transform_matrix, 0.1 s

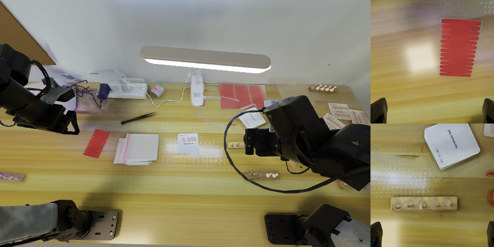R 231 -205 111, 49 2 -87, 3 -100 0, 93. L 248 384 126, 1 -1 -100, -17 -99 0, 84. Camera 41 12 558, 47 2 -88, 2 -100 -1
right matrix: 0.870 0.034 0.492 0.231 0.028 -0.999 0.019 -0.205 0.493 -0.003 -0.870 0.111; gripper: 0.093
left matrix: 0.986 -0.166 0.006 0.248 -0.166 -0.986 -0.005 0.384 0.007 0.004 -1.000 0.126; gripper: 0.084

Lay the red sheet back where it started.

right matrix: 0.870 0.034 0.491 0.230 0.028 -0.999 0.019 -0.205 0.492 -0.003 -0.871 0.111
left matrix: 0.981 -0.191 -0.002 0.239 -0.192 -0.981 -0.013 0.386 0.001 0.013 -1.000 0.148
